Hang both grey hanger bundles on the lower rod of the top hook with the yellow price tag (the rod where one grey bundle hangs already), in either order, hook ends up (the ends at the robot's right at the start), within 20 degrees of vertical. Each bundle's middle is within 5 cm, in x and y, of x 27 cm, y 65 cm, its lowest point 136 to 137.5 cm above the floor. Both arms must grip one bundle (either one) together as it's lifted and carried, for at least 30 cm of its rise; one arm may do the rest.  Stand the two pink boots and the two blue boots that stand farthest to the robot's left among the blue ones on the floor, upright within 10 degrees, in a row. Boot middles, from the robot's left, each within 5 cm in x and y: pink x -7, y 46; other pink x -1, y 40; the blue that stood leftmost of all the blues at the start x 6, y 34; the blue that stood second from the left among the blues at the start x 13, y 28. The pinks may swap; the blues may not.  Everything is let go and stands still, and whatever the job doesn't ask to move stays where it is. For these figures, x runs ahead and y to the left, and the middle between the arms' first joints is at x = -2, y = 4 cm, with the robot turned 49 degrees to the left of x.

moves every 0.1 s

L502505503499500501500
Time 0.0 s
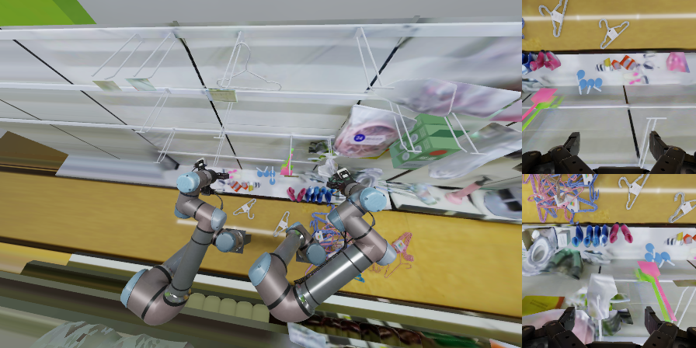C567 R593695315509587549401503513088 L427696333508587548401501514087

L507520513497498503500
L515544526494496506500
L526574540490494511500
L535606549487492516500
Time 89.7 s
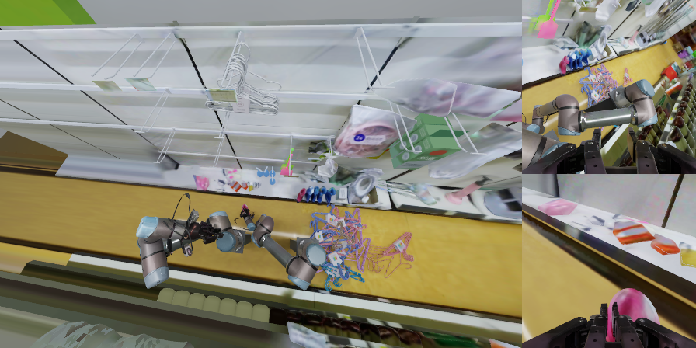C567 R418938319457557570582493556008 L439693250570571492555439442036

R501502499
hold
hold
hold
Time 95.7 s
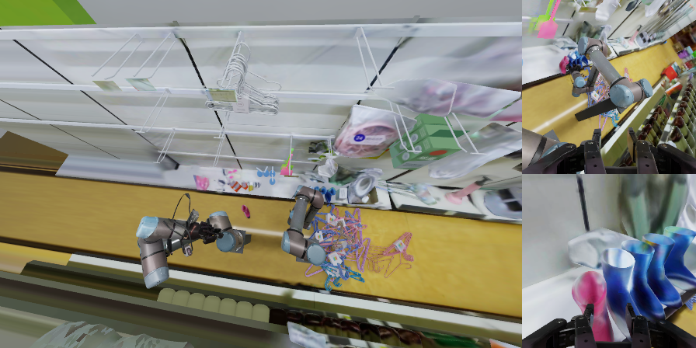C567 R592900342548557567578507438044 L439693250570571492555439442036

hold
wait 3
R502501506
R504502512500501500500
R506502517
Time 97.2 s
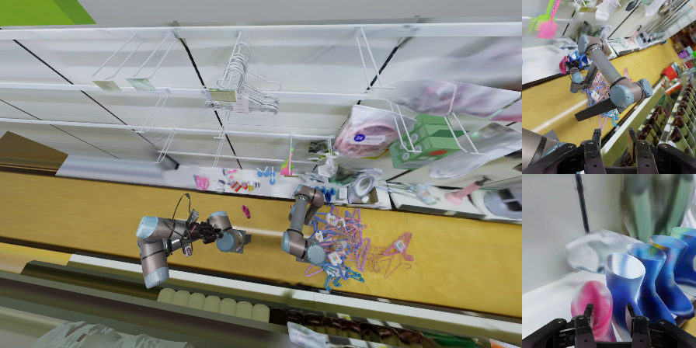C567 R596902351549557567577508437044 L439693250570571492555439442036

R511511519
R511513517
R512515516
R512516515
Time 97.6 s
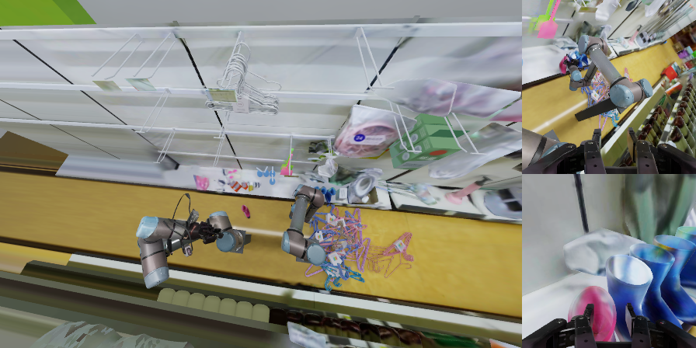C567 R599905356549557566577508436044 L439693250570571492555439442036

R509515511
R506512507500500500460
R504508504500500500460
R502505502500500500460
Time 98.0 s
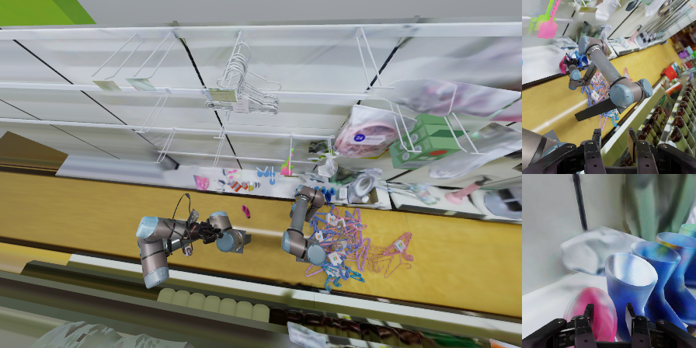C567 R601908358549557566577508436040 L439693250570571492555439442036

R501504500
R500503500499500500464
R500503499499500500479
R500503499499500500489
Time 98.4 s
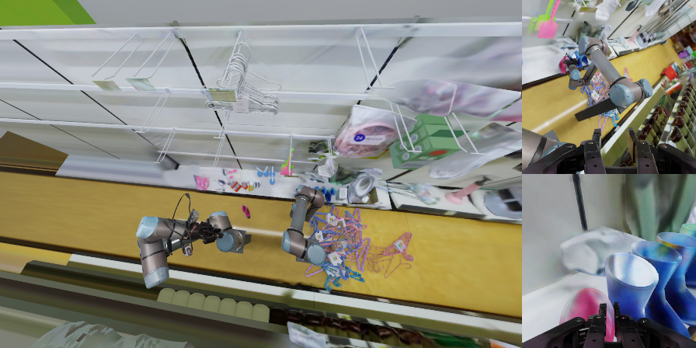C567 R601908359549557566577508436011 L439693250570571492555439442036

R500502499499500500489
R500502498500500500490
R499502498
R499502498
R499502498
R499501499
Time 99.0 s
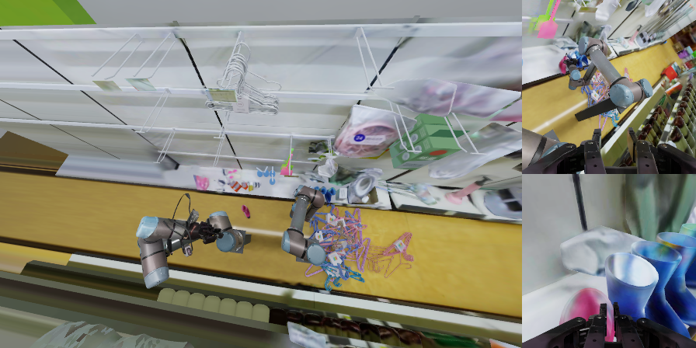C567 R601908359549556566577508436010 L439693250570571492555439442036

R499494499
R499488499
R489474486
R478462474499499500491
R469451464
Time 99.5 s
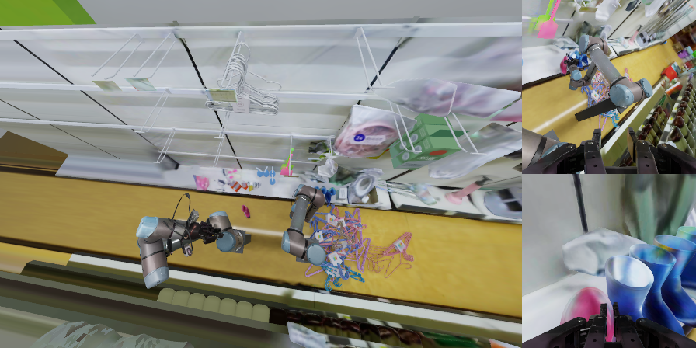C567 R599904356549557566577507436008 L439693250570571492555439442036

R462445456499498500492
R459442452
R457441450500498501492
R457440450
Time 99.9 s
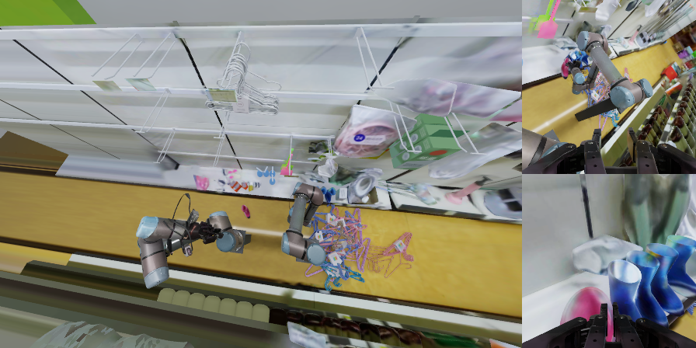C567 R589891344548558566578507437008 L439693250570571492555439442036

R457440449500498501492
R456440449
R456440449499498501492
R456440449
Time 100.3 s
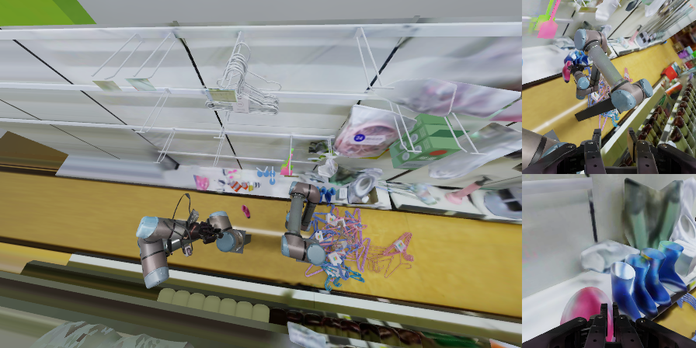C567 R578877332546559566579507439008 L439693250570571492555439442036

R456440449499497500492
R467454461
R478468474
R488481485
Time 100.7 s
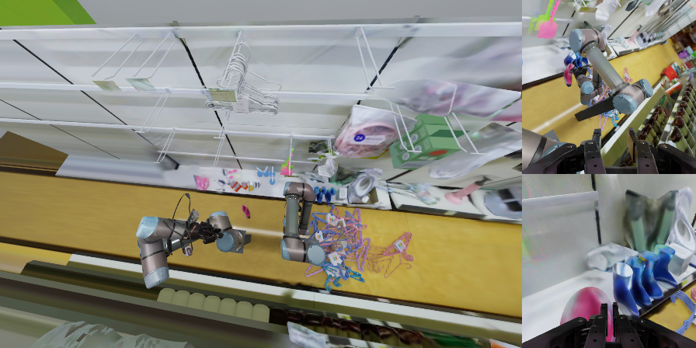C567 R570866322545559567580507440008 L439693250570571492555439442036

R494489493
R497494497
R499496499
R500497500
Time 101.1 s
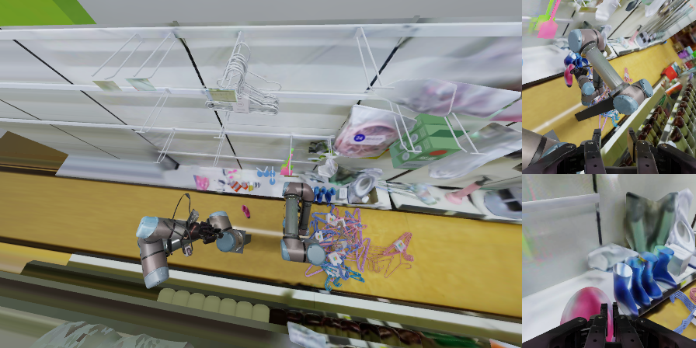C567 R569864320545559567580507440008 L439693250570571492555439442036

hold
hold
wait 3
R497504502
R489514506500497500492
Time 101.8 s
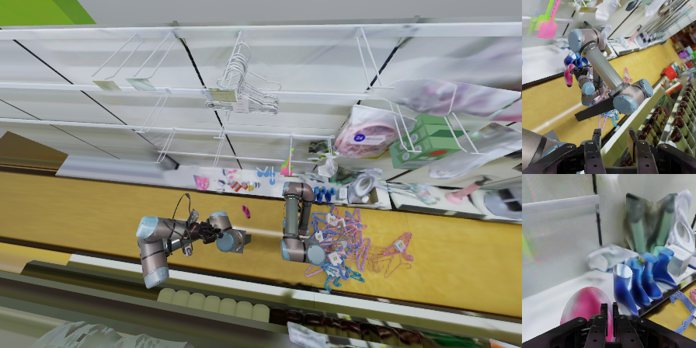C567 R569864320545559567580507440008 L439693250570571492555439442036

R477528513500494500492
R461546520500489500492
R444563525500485500492
R426578530500481500492
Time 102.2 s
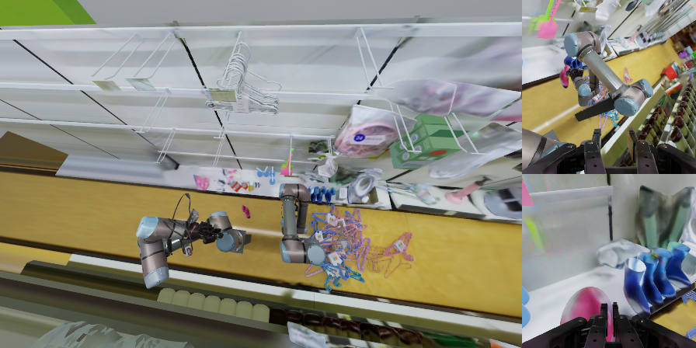C567 R561873325539559571584507447008 L439693250570571492555439442036

R408590533500477500493
R424573525500481500492
R411577524500479500492
R398581520501477500492
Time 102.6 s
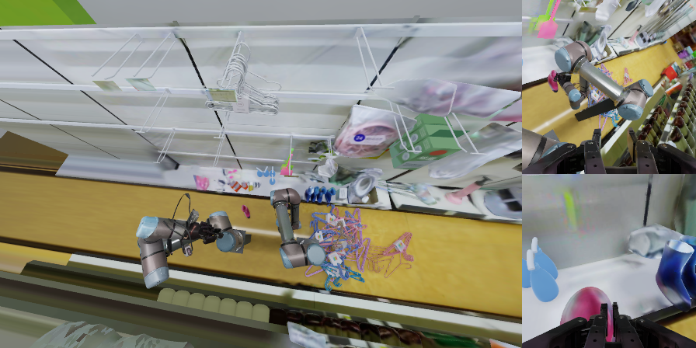C567 R541892332527559577592507462008 L439693250570571492555439442036

R416565514500482500492
R400571511501479500492
R386574505500477500492
R407559502500481500492
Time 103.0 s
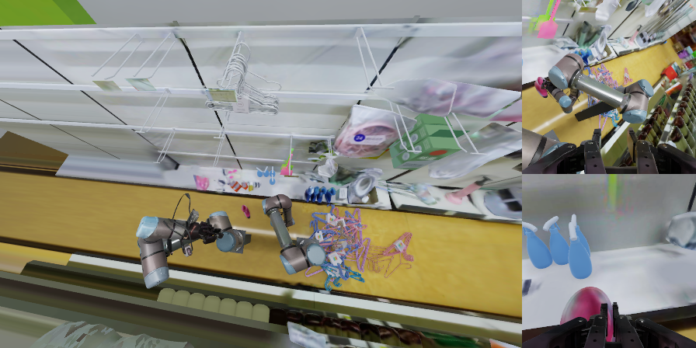C567 R517909336513558581598508479008 L439693250570571492555439442036

R393562495500479500492
R385562487500477500492
R407548486500482500492
R399549479500480500492
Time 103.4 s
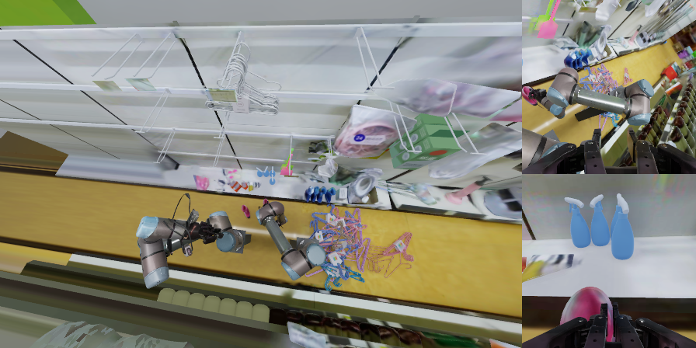C567 R492923334498558582600508497008 L439693250570571492555439442036

R398546472500480500493
R395544466501480500492
R400540463501481500493
R415533464501484500492
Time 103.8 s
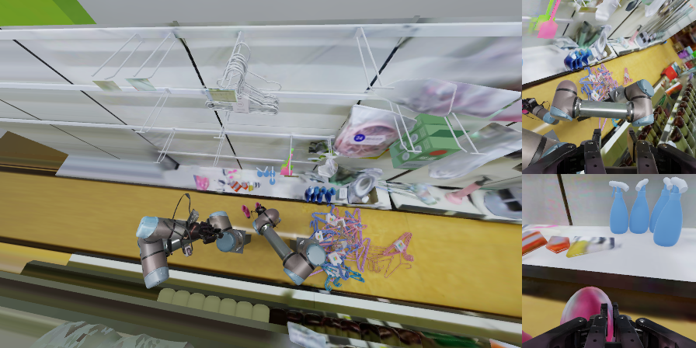C567 R468933328485557581599508513008 L439693250570571492555439442036

R436524470500488499493
R459516479500492499493
R477510486500495499493
R489506492
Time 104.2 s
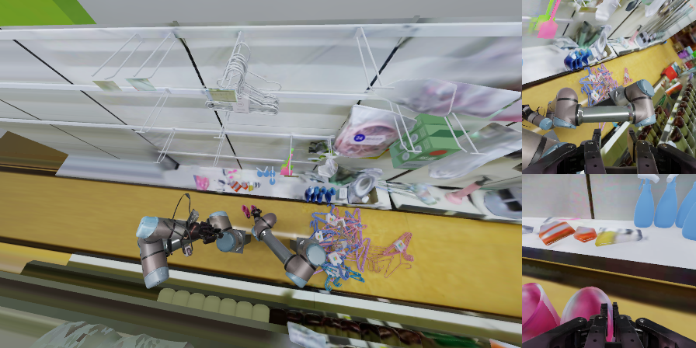C567 R455937322479557579598508521008 L439693250570571492555439442036

R495504495
R499503497
R500503497
R501502498
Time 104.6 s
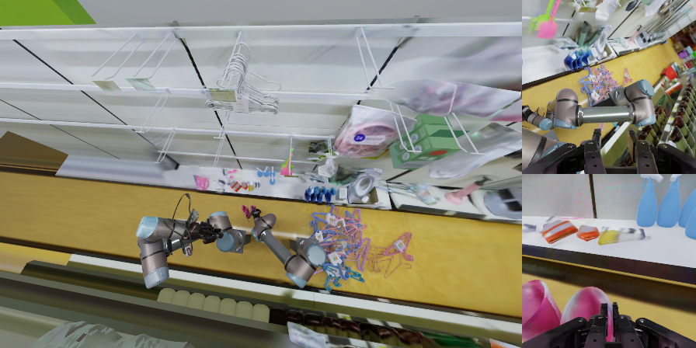C567 R455938321478557579597507522008 L439693250570571492555439442036

R501501499
R501501499
hold
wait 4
R500501501499501501536
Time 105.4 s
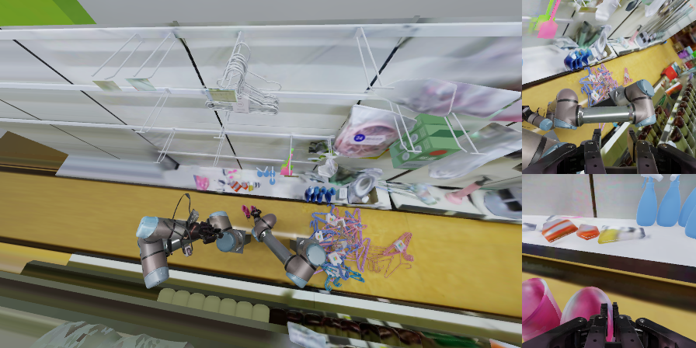C567 R455938321478557579597507522008 L439693250570571492555439442036

R500502501499501501536
R500502501499501501536
R500502501500500500536
R500484498506501501530
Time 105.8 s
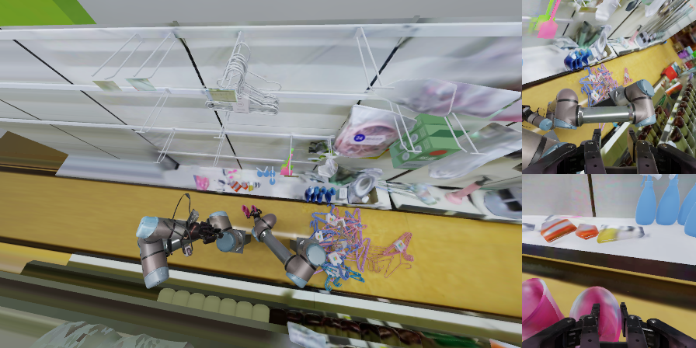C567 R455939321478557579597508521028 L439693250570571492555439442036

R501466495512501502515
R503465493511501502500
R504469493509500502500
R502478496506500502500
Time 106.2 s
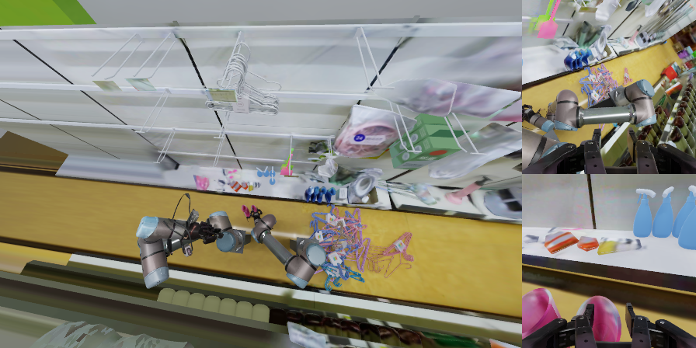C567 R456933320478551583598507521043 L439693250570571492555439442036

R502487497503500501500
R501493499
R500496500
R499498500
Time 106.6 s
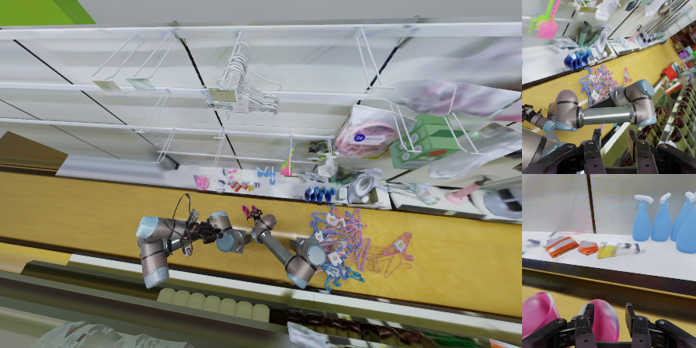C567 R456930319478549584597508521043 L439693250570571492555439442036

R499498500
R499498500
hold
hold
hold
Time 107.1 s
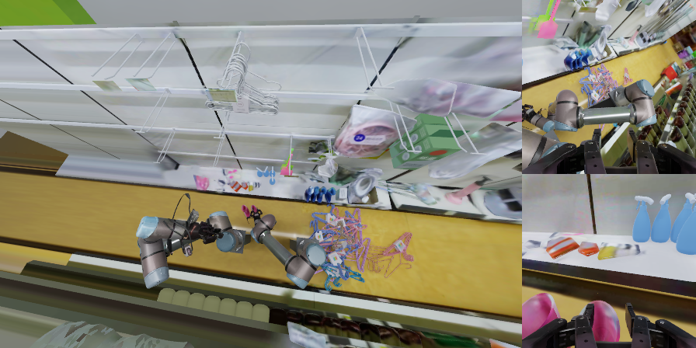C567 R456929319478549584597508521043 L439693250570571492555439442036

R502501503
R508501509499500499500
R517501519499501498500
R530501532497502496500
R544501544496503495500
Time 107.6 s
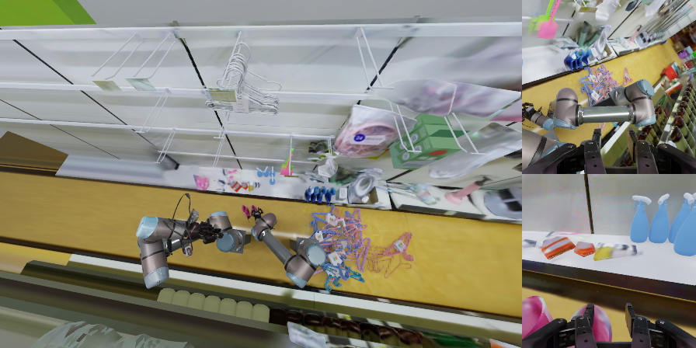C567 R460929323479550584598506520043 L439693250570571492555439442036

R559500554495504494500
R574499562494504493500
R589497567493504493500
R603495568493505492500
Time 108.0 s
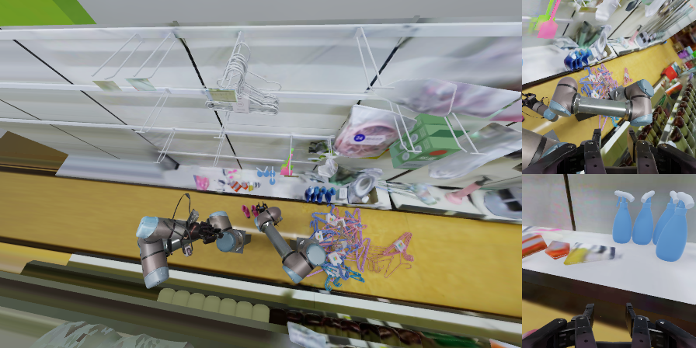C567 R473929335484554583598502517043 L439693250570571492555439442036

R616492567492505493500
R593493550494504495500
R601490545494504496500
R609487540494504496500
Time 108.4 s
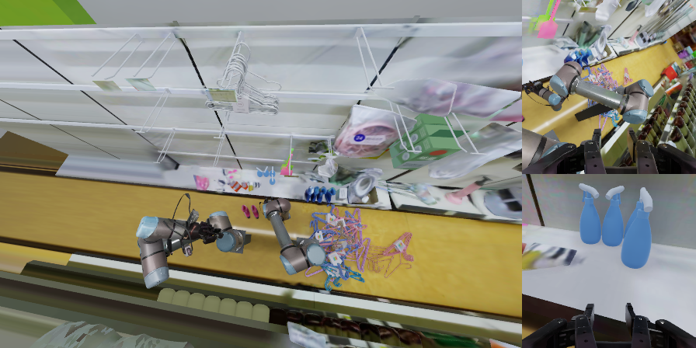C567 R500927352491560579599497513043 L439693250570571492555439442036

R625483537494505497500
R601485528496504497500
R609481522496504498500
R615477515497504499500
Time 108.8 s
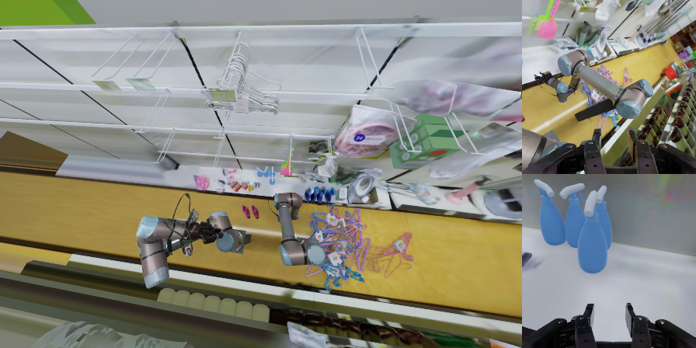C567 R527923360495563577599495510043 L439693250570571492555439442036

R627471509498505499500
R602476505499504500500
R605471498500504500500
R605468492501504500500
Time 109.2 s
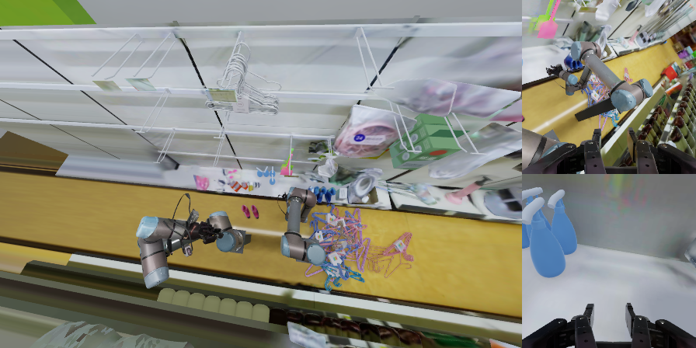C567 R554917362498564576600495507043 L439693250570571492555439442036

R611462485502505500500
R614458480503506500500
R610455474504506499500
R602455471505506499500
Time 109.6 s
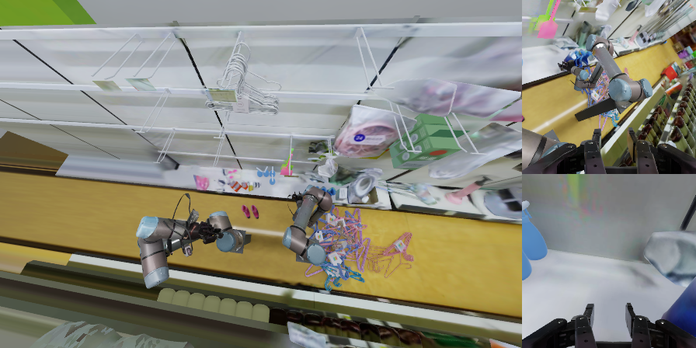C567 R580908358502563578600494502043 L439693250570571492555439442036

R592457470505505499500
R580460470505505499500
R566465473505504499500
R552471477505504499500
